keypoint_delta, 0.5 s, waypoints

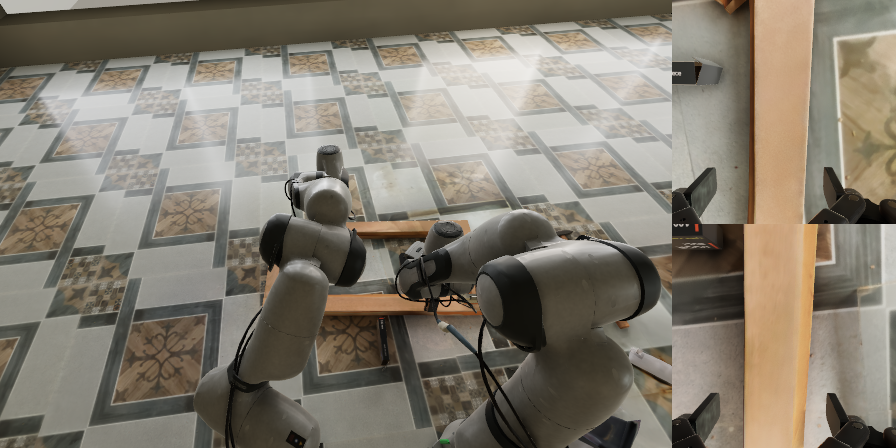R 260 1025 528, 0 100 -1, -2 1 100, 89. L -33 1026 844, 1 100 0, -2 0 100, 89. Camera 1091, -2 77 63, 100 2 0

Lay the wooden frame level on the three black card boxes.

R500543500500501498501500507 L500542505499501504498501495
